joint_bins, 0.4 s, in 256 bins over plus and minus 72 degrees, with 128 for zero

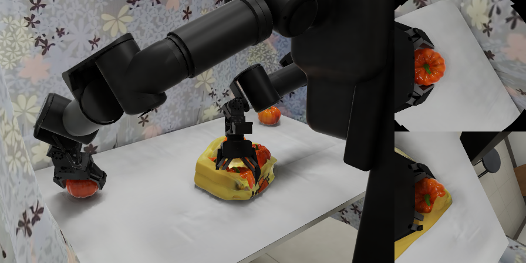R joints -51 -9 98 -99 7 30 63, 156 150 29, -40 26 -88, 55 84 0, 80. L joints -22 70 -46 -78 39 22 -34, 424 471 18, 36 -30 -88, -65 -76 -1, 92. Camera -529 821 592, 73 -57 -39, -61 -79 0

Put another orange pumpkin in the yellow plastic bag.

128 128 128 128 128 128 128 223 128 128 128 128 128 128 128 207
